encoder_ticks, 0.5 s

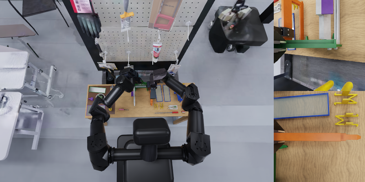R joints -69 -16 89 -51 37 -49 62, 485 -84 136, 0 -1 -100, -1 100 -1, 12. L joints -48 15 -50 -78 164 -42 75, 524 11 225, 1 -50 -87, 100 1 0, 8. Camera 63 48 1354, 32 -1 -95, -3 -100 0
1264,1865,3063,1468,2473,1496,2751,12,1500,2220,1483,1165,3909,1572,2904,8

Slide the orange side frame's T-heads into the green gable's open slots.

1266,1884,3060,1475,2468,1506,2755,0,1502,2218,1482,1162,3907,1569,2904,0
